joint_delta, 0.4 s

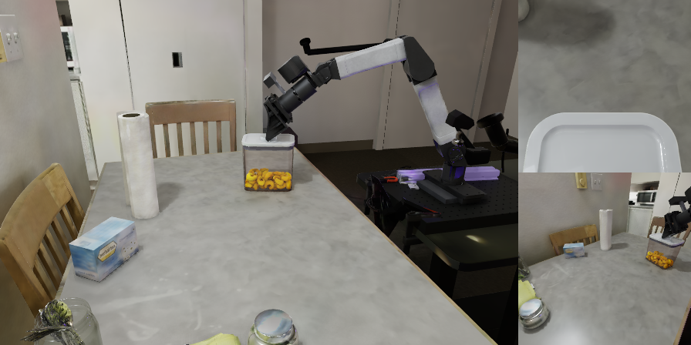R joints -21 118 100 -23 -2 -2, 519 -190 171, 73 -23 -64, -30 -95 0, 46. Camera 823 933 519, -22 -90 -37, -97 24 -1

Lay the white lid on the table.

R501494566442495499474
